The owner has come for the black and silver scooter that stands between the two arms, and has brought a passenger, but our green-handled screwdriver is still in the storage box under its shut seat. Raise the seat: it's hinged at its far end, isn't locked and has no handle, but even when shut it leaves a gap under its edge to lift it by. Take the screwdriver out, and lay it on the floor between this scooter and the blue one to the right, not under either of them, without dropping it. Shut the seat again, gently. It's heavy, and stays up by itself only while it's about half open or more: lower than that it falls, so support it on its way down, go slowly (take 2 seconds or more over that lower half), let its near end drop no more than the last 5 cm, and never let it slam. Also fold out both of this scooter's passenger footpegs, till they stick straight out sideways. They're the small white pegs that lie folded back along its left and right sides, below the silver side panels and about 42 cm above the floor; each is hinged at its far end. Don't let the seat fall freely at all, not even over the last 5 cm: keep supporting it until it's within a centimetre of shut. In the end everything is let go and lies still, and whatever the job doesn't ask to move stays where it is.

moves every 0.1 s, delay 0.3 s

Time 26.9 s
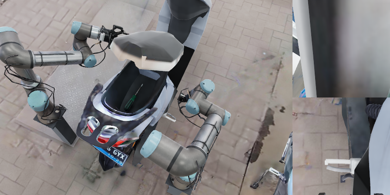C562 R563848420473596512414470541058 L477786498594533498472575441073

R497474499498500496500 L510483519493499503490
R498475499498500496500 L510484519493499503490
R498475499498500496500 L510484520493499503490
R498475499499500496500 L510485520493500504490
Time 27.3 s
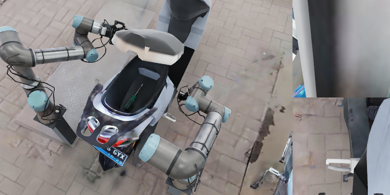C562 R562842419476597511413474541058 L479782502593536495470571436073

R497474499499500496500 L511485520493500504490
R497474499499500496500 L511485520493500504490
R497474499498500496500 L511486520493500504490
R497474499498500496500 L511487520493500503490
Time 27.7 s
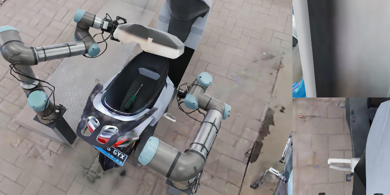C562 R562836419479597509412477541058 L481778506592538493468566432073

R497474499498500496500 L511487520493499503490
R497474499498500496500 L511488520493499503490
R498474499498500496500 L511488521493499504490
R498474499498500496500 L511489521493500504490
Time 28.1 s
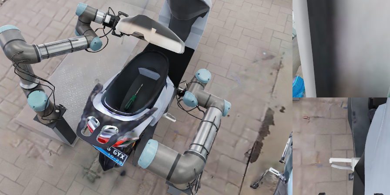C562 R561830419483598508411481542058 L483775511591540491466560428073

R498474499498500496500 L511489521493500504490
R497475499498500496500 L511490521493500504490
R497475499498500496500 L511490521493500504490
R497475499498500496500 L511491521493500503490
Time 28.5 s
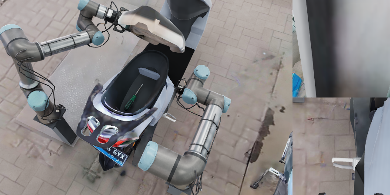C562 R560824419486599506411485542058 L486772516590542488464554424073

R497474499498500496500 L511491521493500503490
R497475499498500496500 L511492521493500503490
R498475499498500496500 L511493521493500504490
R498476499498500496500 L511493521493500504490
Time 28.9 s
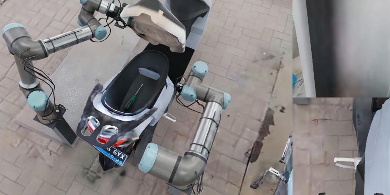C562 R560819419489599505410488542058 L488770521589544486463549421073

R498477499498500497500 L511494520494499504490
R498479499499500497500 L510495518494500503490
R498481499499500497500 L509496516495499503490
R498485499 L507497513496500502490
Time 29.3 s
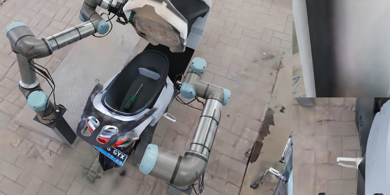C562 R559813418492600503410492542058 L490768525587545483462543418073

R498487500 L507498512496500502490
R498488500499500498500 L506498511497500502490
R499488500 L506499511497500502490
R499488499 L506499510497500502490
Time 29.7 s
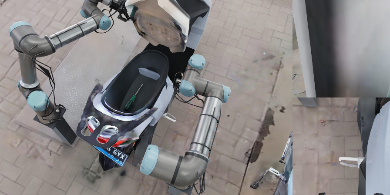C562 R559808418495600502410494542058 L492766529586547481461538416073

R499489499499500498500 L506499510497500501490
R499490499 L505499509497500501490
R499491500 L505500508
R499492500 L504500507498500501490
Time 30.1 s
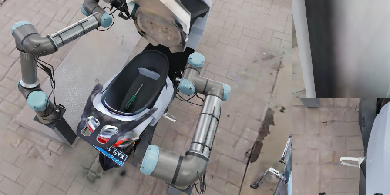C562 R559805418496600502410496542058 L493766532586547480461535415073

R499492500 L504500507
R499493500499500499500 L504500506498500501490
R499494499 L504500506
R499494499 L503500505
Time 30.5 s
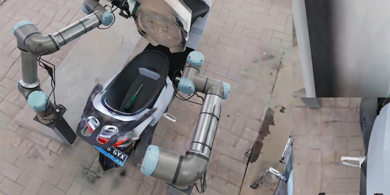C562 R558803418497600501409497542058 L494765534585547479460533414073

R499495499 L503501505499500501490
R499495500 L503501504
R500496500 L502501504
R500496500500500499500 L502501503499500501490
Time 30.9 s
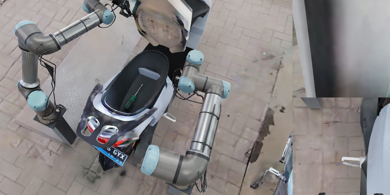C562 R558802418498600501409498542058 L495765535585548478460531414073

R500496500 L502501503
R499495500 L502501503
R499495499 L502501503
R499495499499500499500 L502501503499500501490
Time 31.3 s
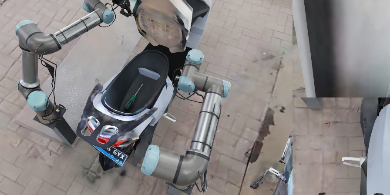C562 R558801418498600501409498542058 L495765536585548478460531414073

R499495499 L502501503
R500496500 L502501503
R500497500 L502501503
R500498500 L502501502
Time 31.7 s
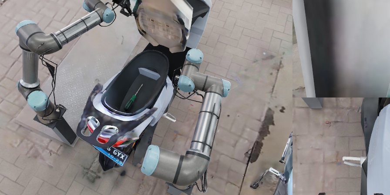C562 R558800418499600500409499542058 L495765536585548477460530413072

L501501501
L501501501
hold
hold
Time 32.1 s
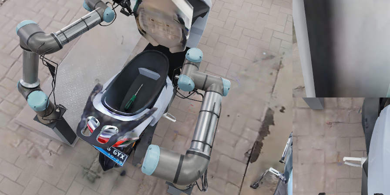C562 R558799418499600500409500542058 L496765537584549477460529413072

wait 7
R496503508
R485513528500501500500
R465529556500502500500
R437550585500504500500
R442545574500503500500
R416564587500504500500
R432551564500503500500
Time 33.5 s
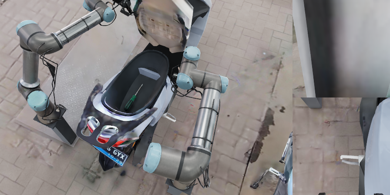C562 R554802424499600500410500543058 L496765537584549477460529413072

R405570571500504500500
R424555552
R397574555500503500500
R419558540
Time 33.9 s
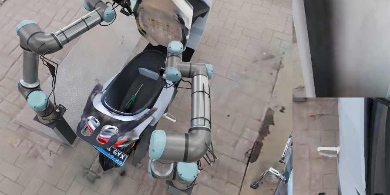C562 R537815442500600500411500546058 L496765537584549477460529413072

R400572538500503500500
R396576531500503500500
R417561522
R430552515
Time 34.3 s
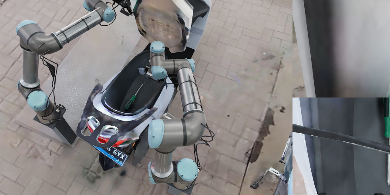C562 R516830454500600500412500548058 L496765537584549477460529413072

R455533508
R473520504
R485511502
R493506501
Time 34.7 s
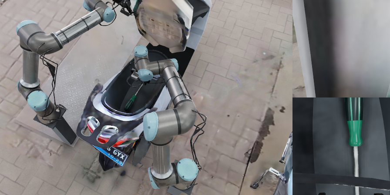C562 R493846460500600500413500550058 L496765537584549477460529413072

R496503500
R498502500
hold
hold
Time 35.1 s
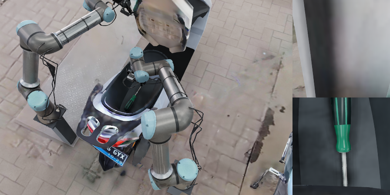C562 R490849460500600500413500550058 L496765537584549477460529413072

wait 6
R498502495
R495505490498499501500
R493507486497499501500
R491507483496499502500
R490507481496498502500
R490507480496498503500
R490508479496498503500
